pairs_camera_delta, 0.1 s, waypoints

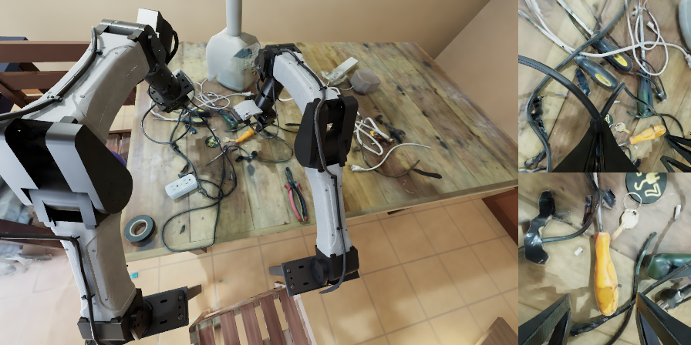R -25 -163 651, -40 50 77, -63 -76 17, 57. L -228 -204 560, -3 8 100, 79 -61 7, 5. Camera 566, 11 -46 -88

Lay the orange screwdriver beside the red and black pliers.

R: position x=+0 y=+0 z=+0 rotation rx=+0.7 ry=+0.0 rz=-0.1 grip=-1 | L: position x=+0 y=+0 z=+0 rotation rx=-0.1 ry=+0.3 rz=+0.3 grip=-5
